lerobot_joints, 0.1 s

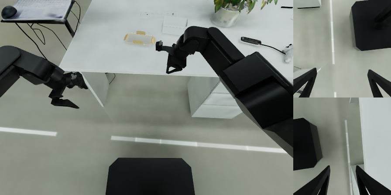R joints -48 13 38 -56 -38 60 75, 634 -74 136, 6 33 -94, 99 -15 1, 45. L joints 35 -49 -37 77 27 -85 -34, 482 298 129, -6 -42 -91, -99 15 0, 90. Torso joints 40. Base. Camera 221 27 593, 49 0 -87, 1 -100 0
{"right_j1.pos": -47.7, "right_j2.pos": 13.1, "right_j3.pos": 37.6, "right_j4.pos": -56.2, "right_j5.pos": -38.4, "right_j6.pos": 59.6, "right_j7.pos": 74.6, "right_grip.pos": 45, "left_j1.pos": 34.7, "left_j2.pos": -49.3, "left_j3.pos": -37.3, "left_j4.pos": 77.2, "left_j5.pos": 26.5, "left_j6.pos": -85.1, "left_j7.pos": -34.1, "left_grip.pos": 90, "t1.pos": 40.0, "forward.pos": 0.0, "left.pos": 0.0, "turn_left.pos": 0.0}

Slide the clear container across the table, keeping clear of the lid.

{"right_j1.pos": -47.7, "right_j2.pos": 13.1, "right_j3.pos": 37.6, "right_j4.pos": -56.2, "right_j5.pos": -38.4, "right_j6.pos": 59.6, "right_j7.pos": 74.6, "right_grip.pos": 45, "left_j1.pos": 34.7, "left_j2.pos": -49.3, "left_j3.pos": -37.3, "left_j4.pos": 77.2, "left_j5.pos": 26.5, "left_j6.pos": -85.1, "left_j7.pos": -34.1, "left_grip.pos": 90, "t1.pos": 40.0, "forward.pos": 9.9, "left.pos": -1.5, "turn_left.pos": 0.0}
